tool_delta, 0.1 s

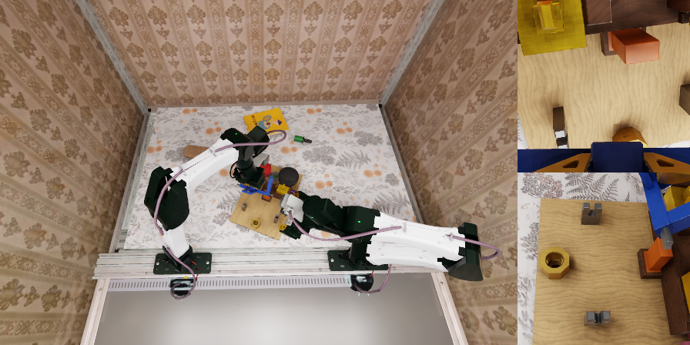R 72 785 292, -64 64 42, 41 -17 90, 83. L -37 814 406, 19 98 -10, 88 -22 -42, 20. Camera 958, -2 87 49, 100 3 0

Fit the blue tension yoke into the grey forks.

R500491496499508486501 L470523496511492495480
